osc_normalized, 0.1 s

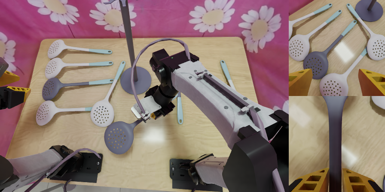R 190 -50 91, -31 34 -89, 75 66 -1, 15. L 223 349 224, 53 -40 -75, -61 -79 0, 60. Camera 64 -47 614, 34 5 -94, 6 -100 -3

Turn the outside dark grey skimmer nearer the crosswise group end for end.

[-0.014, 0.002, 0.001, -0.006, 0.007, -0.082, 0.80, 0.000, 0.000, 0.000, 0.000, 0.000, 0.000, -0.28]
